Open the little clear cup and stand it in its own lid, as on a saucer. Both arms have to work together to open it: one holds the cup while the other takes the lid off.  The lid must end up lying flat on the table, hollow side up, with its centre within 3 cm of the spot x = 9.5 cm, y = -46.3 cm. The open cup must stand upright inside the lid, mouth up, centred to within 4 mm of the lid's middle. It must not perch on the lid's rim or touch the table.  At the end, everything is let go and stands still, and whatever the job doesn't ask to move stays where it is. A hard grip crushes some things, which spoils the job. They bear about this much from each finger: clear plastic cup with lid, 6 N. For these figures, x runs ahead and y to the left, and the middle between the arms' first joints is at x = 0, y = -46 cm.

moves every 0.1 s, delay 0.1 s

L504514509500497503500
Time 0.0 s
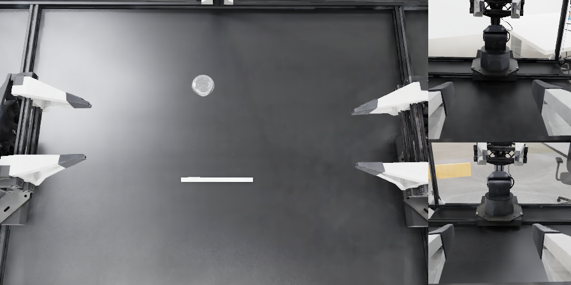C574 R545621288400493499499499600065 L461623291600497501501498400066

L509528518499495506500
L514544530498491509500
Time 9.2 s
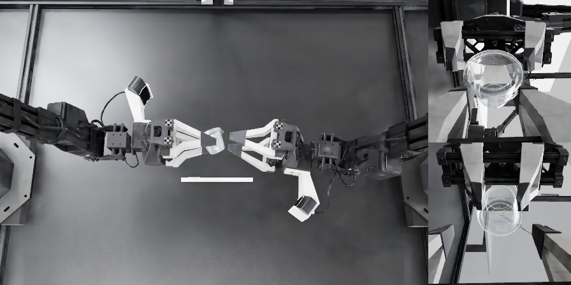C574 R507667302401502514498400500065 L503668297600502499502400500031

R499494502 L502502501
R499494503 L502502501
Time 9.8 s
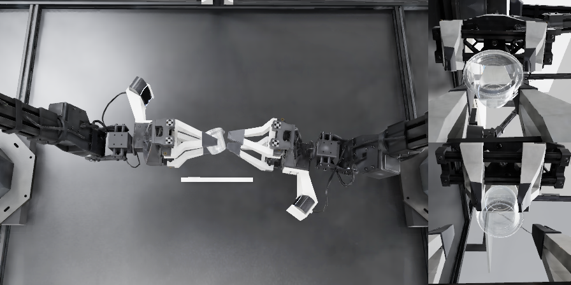C574 R507667302401502514498400500065 L503668297600502499502400500031

R500497500
hold
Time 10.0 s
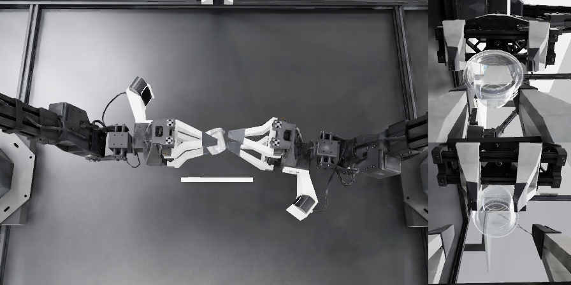C574 R507667302401502514498400500065 L503668297600503499503400500031

hold
hold
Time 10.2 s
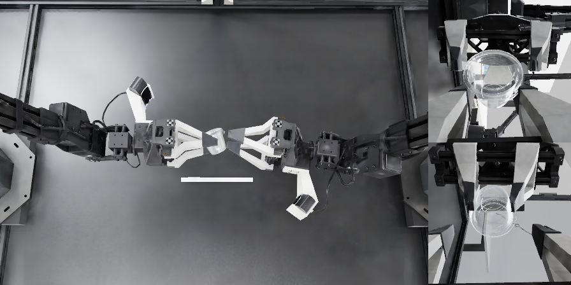C574 R507666302401501514499400500065 L503668297600503499503400500031

hold
R494500501
R489501503
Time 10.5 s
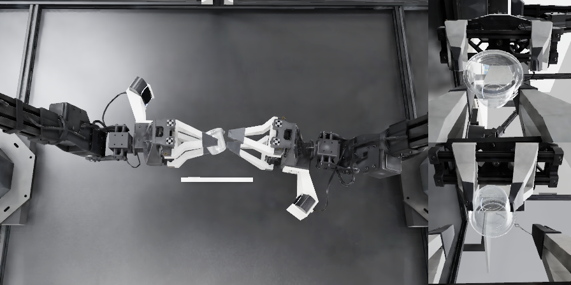C574 R507666302401501514499400500065 L503668297600503499503400500031

R485502505
R485505505499500500500
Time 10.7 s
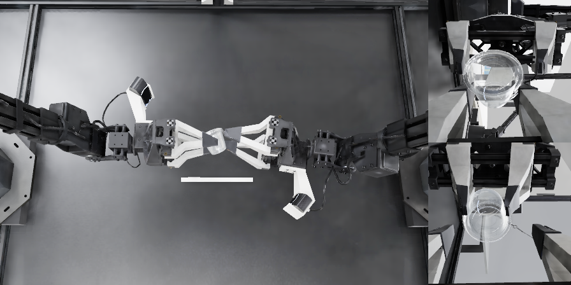C574 R505665303401500514500400500065 L503668297600503499503400500031

R487506504
R489505502
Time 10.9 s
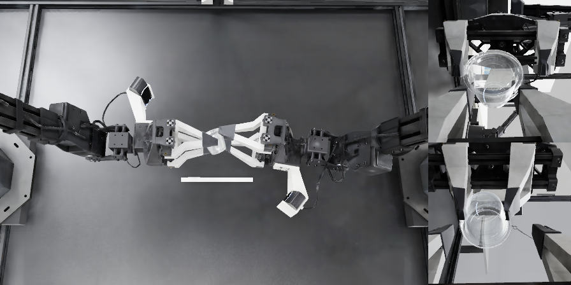C574 R502665304401500514500400501065 L503668297600503499503400500031

R494506502
R497506501
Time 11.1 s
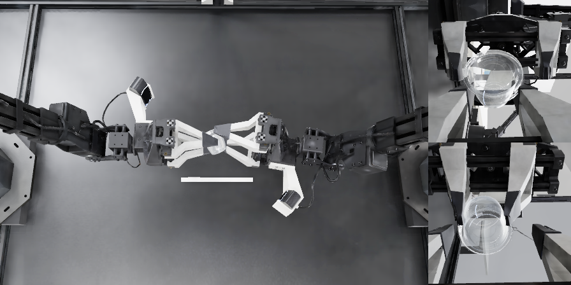C574 R501665304401500514501400501065 L503668297600503499503400500031

R499506502
R499506501
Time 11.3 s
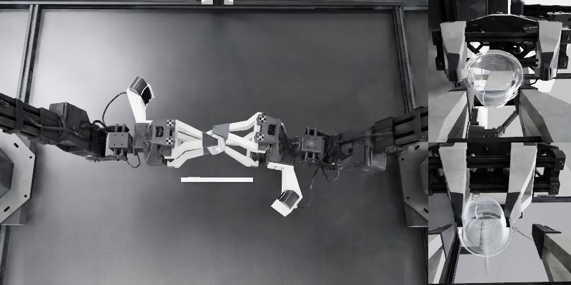C574 R500665304401500514501400501065 L503668297600503499503400500031

R499505501
R500504501
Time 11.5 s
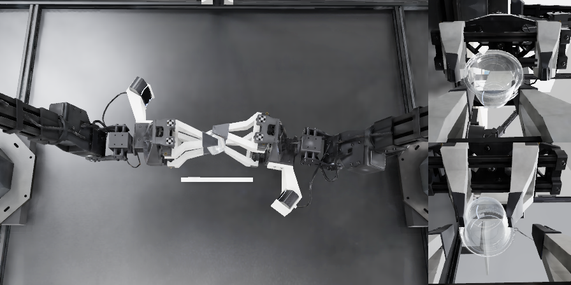C574 R500665304401500514500400501065 L503668297600503499503400499031

R500503501
hold
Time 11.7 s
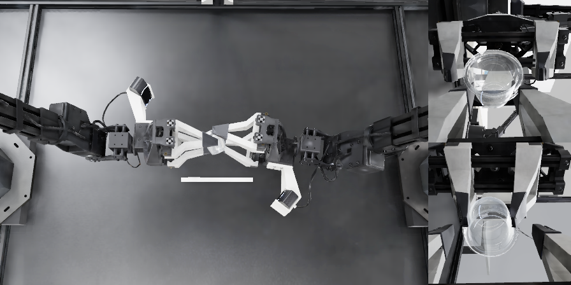C574 R500666304401501514500400501065 L503668297600503499503400499031

hold
hold
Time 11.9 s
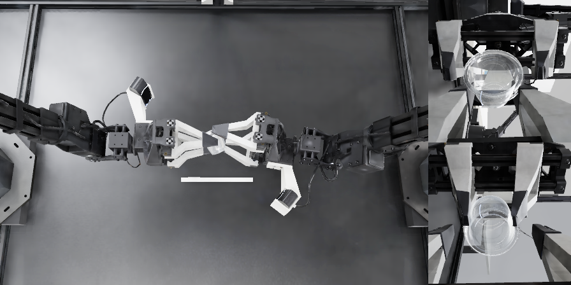C574 R500666304401501514499400501065 L503668297600503499503400499031

hold
R500501499
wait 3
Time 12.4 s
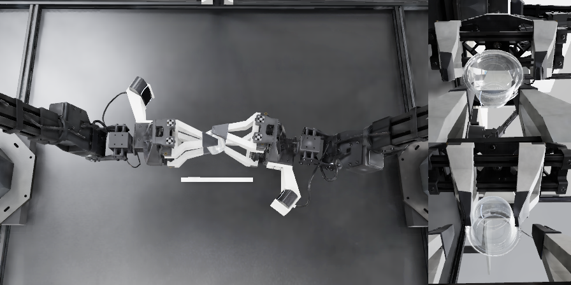C574 R500667304401501514499400501065 L503668297600503499503400499031

R500500499500499500495
R500500499500499500495
R500500500500500500495
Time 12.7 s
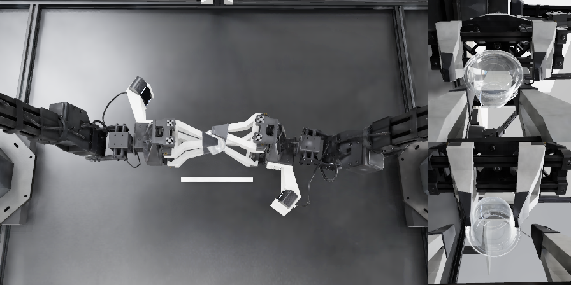C574 R500667304401501514499400501062 L503668297600503499503400499031

R500500501500500500495
R500500501500500500495
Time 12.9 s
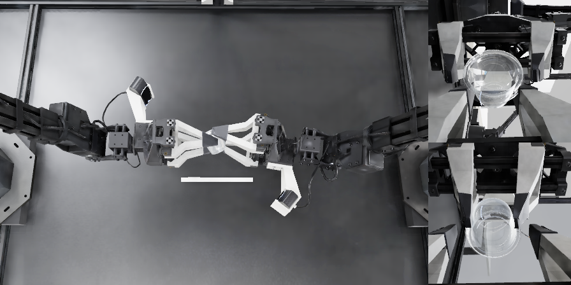C574 R500667304401501514499400501059 L503668297600503499503400499031

R500500501500500500495
R500500501500500500495
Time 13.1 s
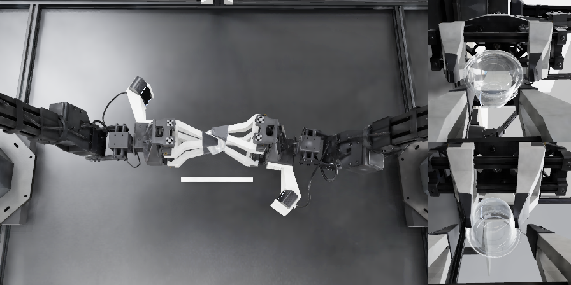C574 R500667304401501514499400501056 L503668297600503499503400499031

R500500500500500500495
R500500500500500500495
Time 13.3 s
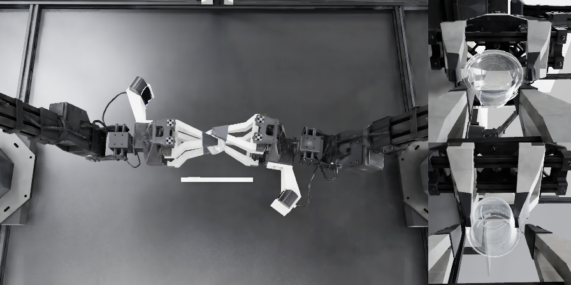C574 R500667304401501514499400501052 L503668297600503499503400499031

R500500500500500500495
R500500500500500500495
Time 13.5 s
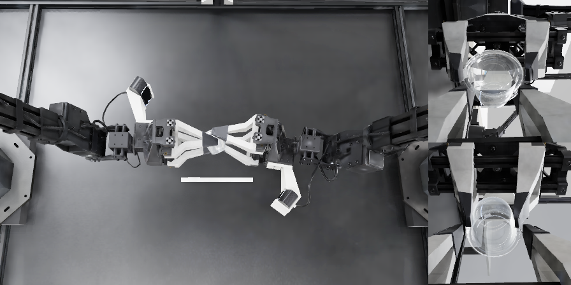C574 R500667304401501514499400501049 L503668297600503499503400499031

R500500500500500500495
R500501500500500500495
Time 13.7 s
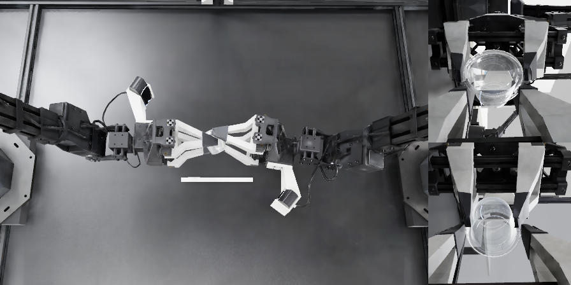C574 R500667304401501514499400501047 L503668297600503499503400499031

R500500500500500500495
R500501500500500500495
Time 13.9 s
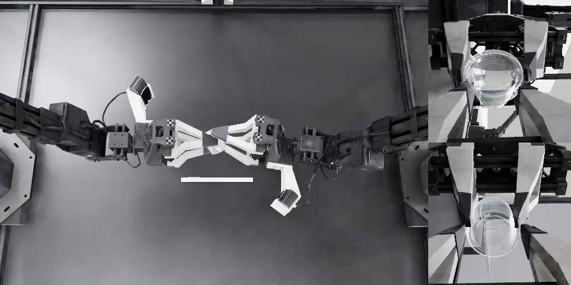C574 R500667304401501514499400501046 L503668297600503499503400499031

R500500500500500500508
hold
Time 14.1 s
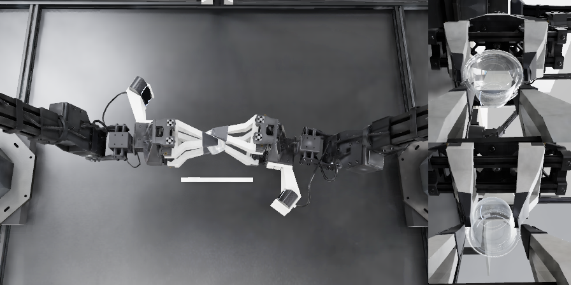C574 R500667304401501514500400501046 L503668297600503499503400499031

R499500503
R498500504
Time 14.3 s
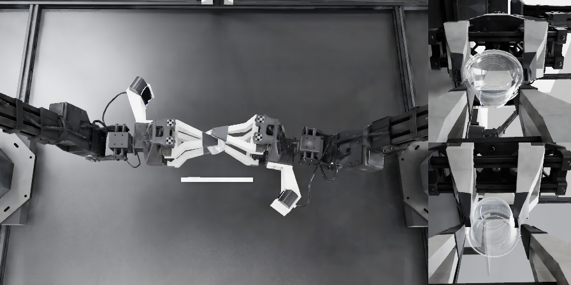C574 R500667304401501514500400501046 L503668297600503499503400499031

R497501508
R495500512
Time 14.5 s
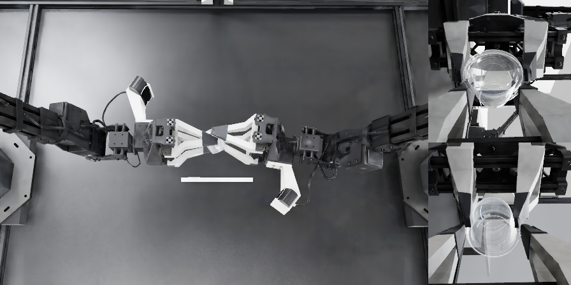C574 R500667305401500513500400501046 L503668297600503500503400500031

R499501516
R504500517
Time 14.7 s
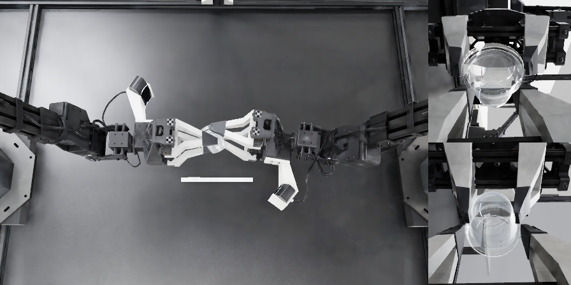C574 R499667307401500514500400501046 L503668297600503500503400499031

R513500518
R519500518
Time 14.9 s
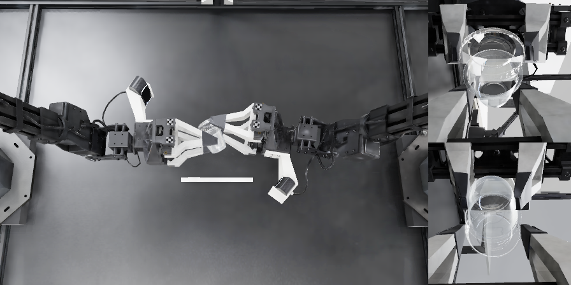C574 R499667310401500514500400501046 L503668297600503500503400499031

R517500511
R510497504
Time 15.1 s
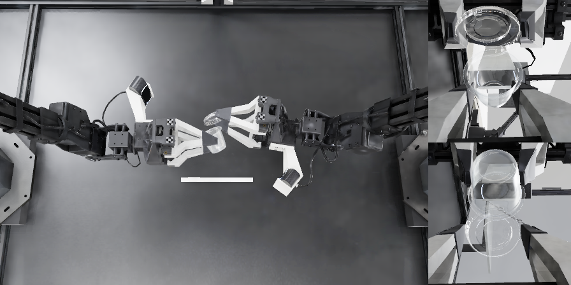C574 R502667313401501514499400502046 L503668297600503500503400499031

R505497499
R503496497
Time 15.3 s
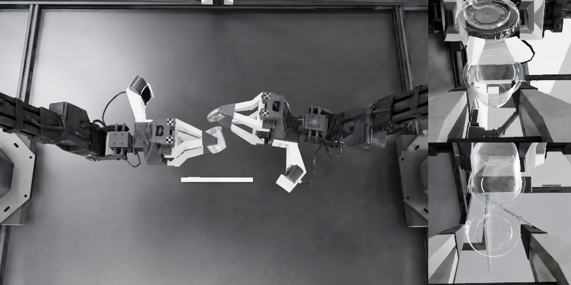C574 R503667314401501514499400501046 L503668297600503500503400499031

R504496498
R504497498
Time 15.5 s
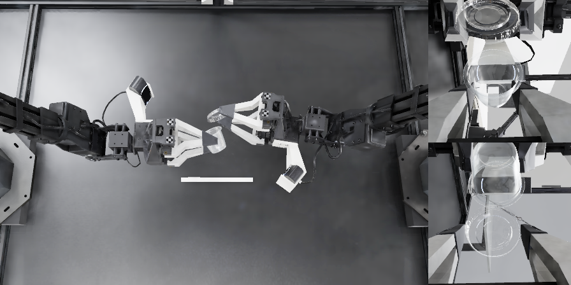C574 R503667314401501514499400501046 L503668297600503500503400499031

R502498498
hold
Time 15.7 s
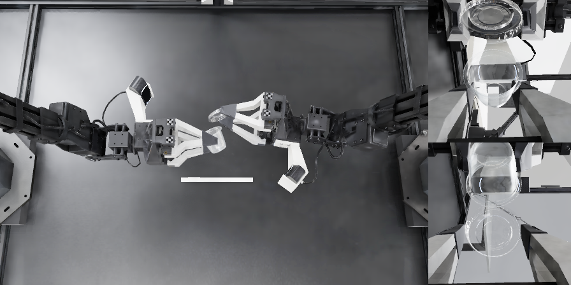C574 R504667314401501514500400501046 L503668297600503500503400499031

hold
hold
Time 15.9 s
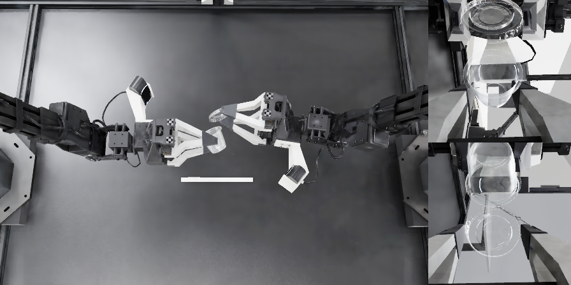C574 R504667314401501514500400501046 L503668297600503500503400499031

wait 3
R504502500495502499500 L489502501
R507504499490503499500 L480502502
R507511499479506497500 L473505505510501503500
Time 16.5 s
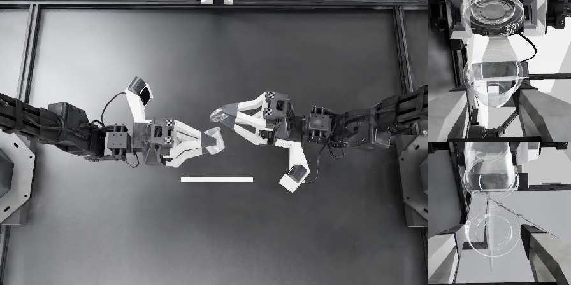C574 R505667315401501515500400505046 L502669297600503499503400500031

R505517497470508496500 L471507511519501505500
R501523497461511495500 L473512516527502508500
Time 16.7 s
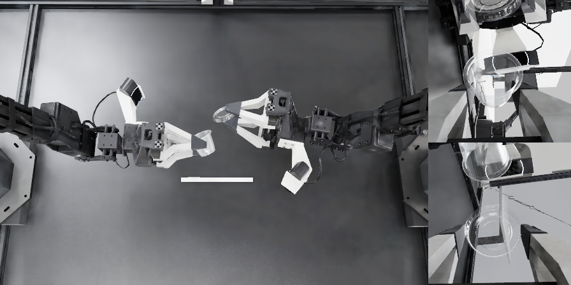C574 R506669315402505519499402520046 L497670297600505497505400492031

R499527497457513495500 L476518517530502511500
R496529498454514495500 L481522517534503513500
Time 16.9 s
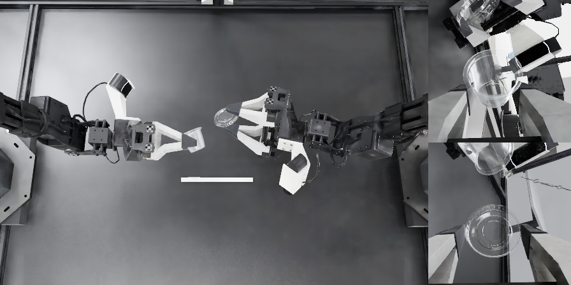C574 R507673314404513524499410544046 L493672299599510497509404474031

R492528499452514495500 L484524517537504514500
R491530500452514495500 L488525517539504514500
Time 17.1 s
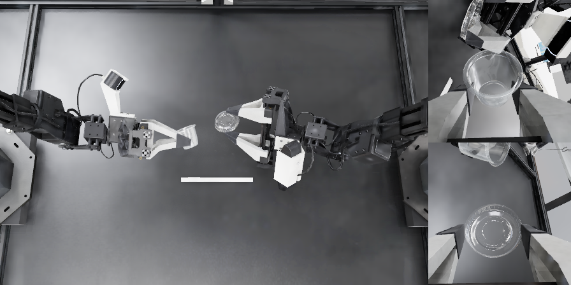C574 R507679314407523527502428569046 L490676302598519497515413453031

R491531499454514494500 L490525518540504514500
R492532500459512494500 L493525515539504514500
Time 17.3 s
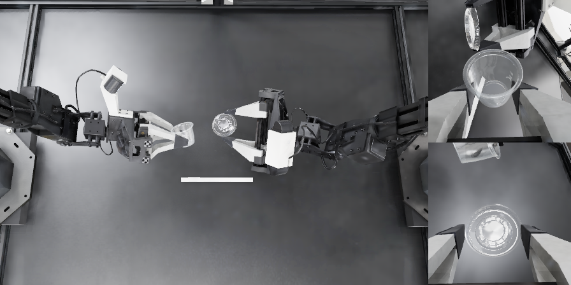C574 R506684314410534526508453588046 L488680304596527499519430432031

R492533501462511495500 L495523515538503514500
R493531504472509496500 L497522513535502513500
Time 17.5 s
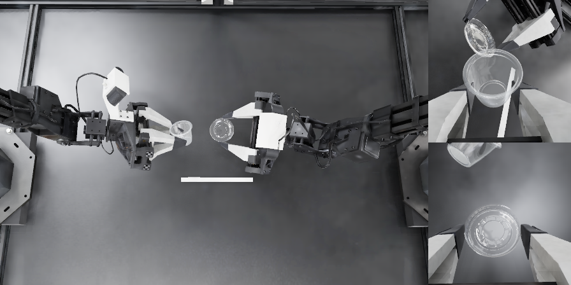C574 R505689313413543523514478597046 L487685307594535503521451415031

R494528504480506496500 L499521509532502512500
R495523503490502498500 L500520506526502510500
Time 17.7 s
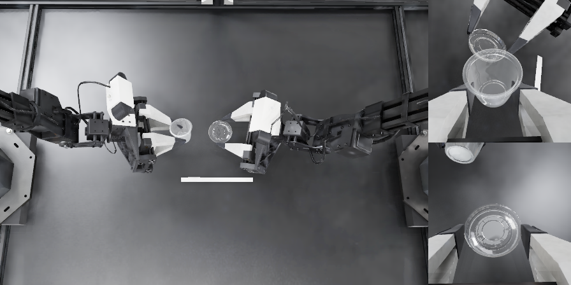C574 R504694313415548520520495598046 L486688309591541510522474406031

R496520503497500499500 L500518505522501509500
R496515504 L500514504513500506500
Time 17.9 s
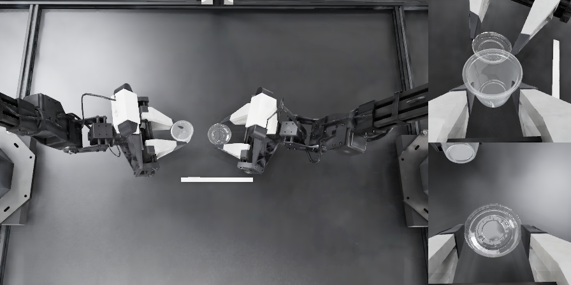C574 R504698313416551518521501598046 L486691310589544515520492402031

R496511503 L500512502505499503500
R496506503 L500506502
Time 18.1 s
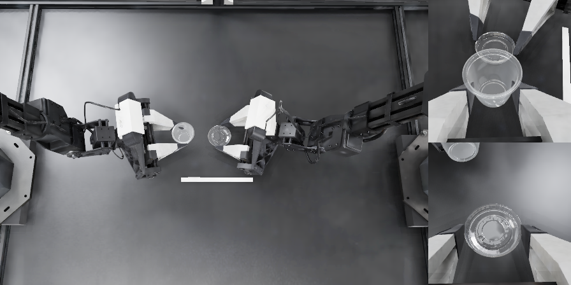C574 R504700313416551517521501598046 L486693310587546517519500402031

R497503503 L500503501
R496501503 L500501502
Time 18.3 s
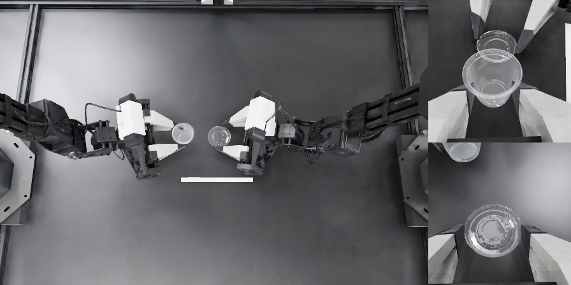C574 R504701313416551517521501598046 L486694310587546518520501402031

R496502503 L500502501
R496501503501500500519
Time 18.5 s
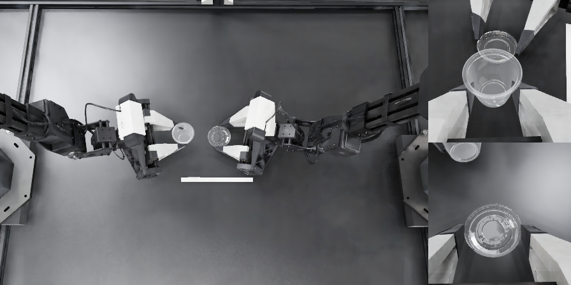C574 R504701313416551517521501598046 L486694310587546518520501402031

R497502503501500500519
R498502503501500499512
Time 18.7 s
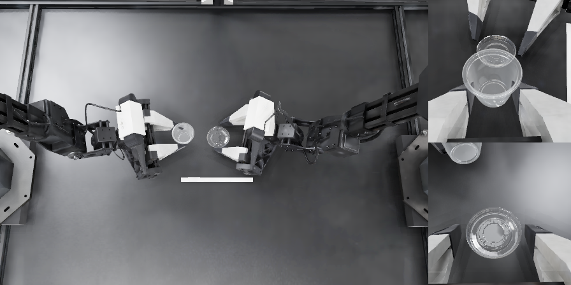C574 R504701313415551517521501598058 L486694310587546518520501402031

R499501502
hold
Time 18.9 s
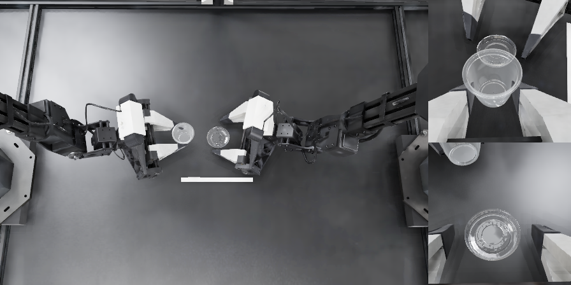C574 R503701313416551518521501598064 L486694310587546518520501402031

hold
hold
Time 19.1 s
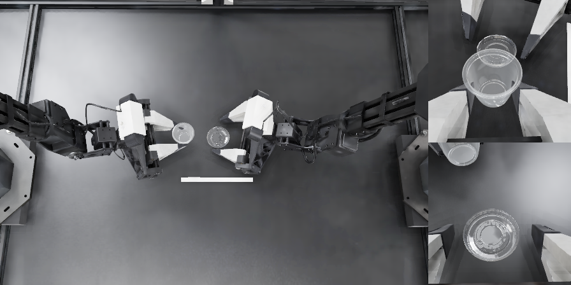C574 R503701314416551518521501598064 L486694310587546518520501402031

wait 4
R513490497 L509498501
R526481494 L517498503
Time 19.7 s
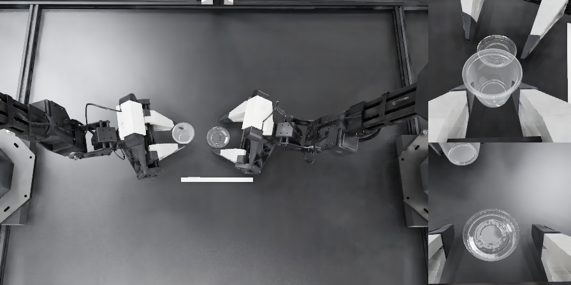C574 R504701314416551518521501598064 L487694311587546518520501402031

R535471492 L526501503
R539468492 L531503504
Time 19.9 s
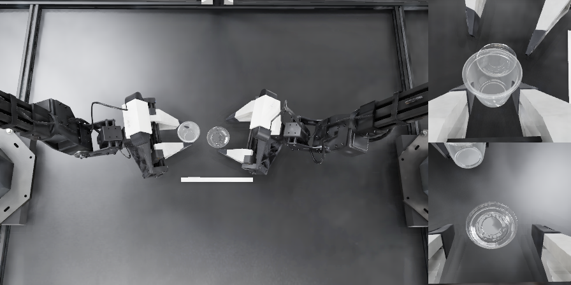C574 R508698313416551518521501598064 L490694311587545518520501402031

R538469492 L532507504
R536469493 L531509504
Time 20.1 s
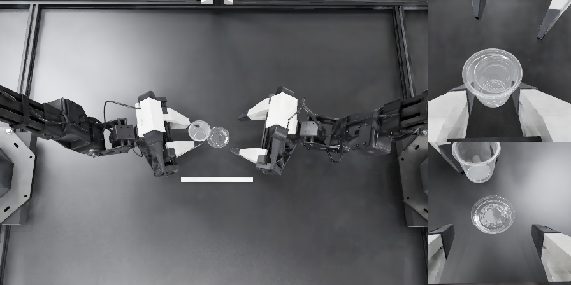C574 R514692311416551518521501598064 L496695312587546518520500402031

R530475493 L522512503
R526481495 L516512502
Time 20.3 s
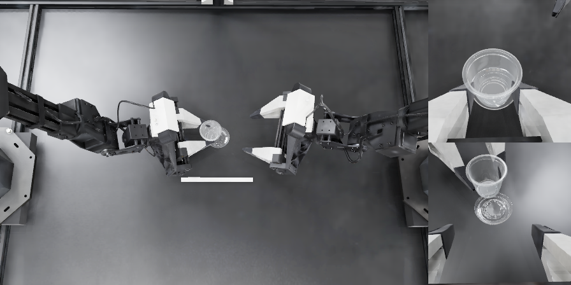C574 R519686310415550518521501598064 L501697312587546518521500402031

R517491496 L508508501
R510498497 L504502501
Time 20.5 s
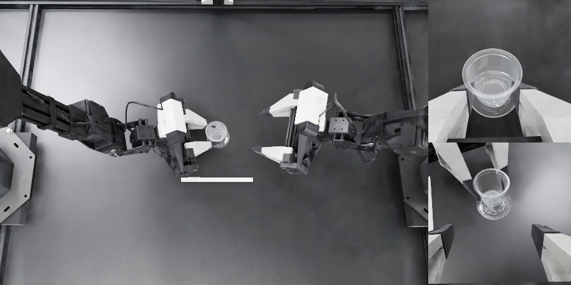C574 R522682310415550518521500598064 L503699313587546518521500402031

R505502498 L502499500
R504503498 L501498500
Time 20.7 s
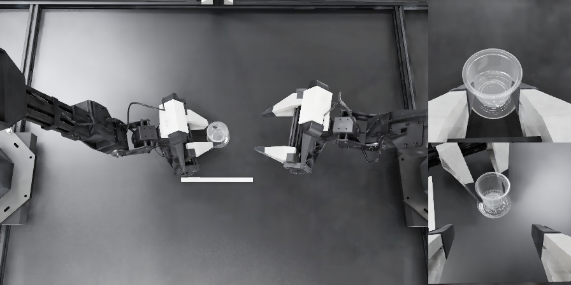C574 R523682309415550518521500598064 L503700313587546518521500402031

R504503498 L501498500
R503502499 L501498500
